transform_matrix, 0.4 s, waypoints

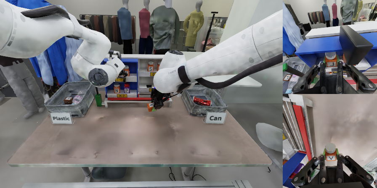R 510 -75 92, 11 20 -97, -97 -20 -15, 39. L 669 161 247, 94 1 -34, 2 -100 0, 39. Camera -58 15 561, 83 -3 -55, -2 -100 2
right matrix: 0.225 -0.968 0.115 0.510 -0.960 -0.200 0.198 -0.075 -0.169 -0.155 -0.973 0.092; gripper: 0.039
left matrix: 0.335 0.015 0.942 0.669 0.004 -1.000 0.014 0.161 0.942 -0.001 -0.336 0.247; gripper: 0.039

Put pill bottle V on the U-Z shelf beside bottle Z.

right matrix: 0.460 -0.818 0.345 0.542 -0.872 -0.489 0.005 -0.073 0.165 -0.303 -0.938 0.135; gripper: 0.001
left matrix: 0.337 0.013 0.942 0.669 0.004 -1.000 0.012 0.161 0.942 -0.001 -0.337 0.247; gripper: 0.000
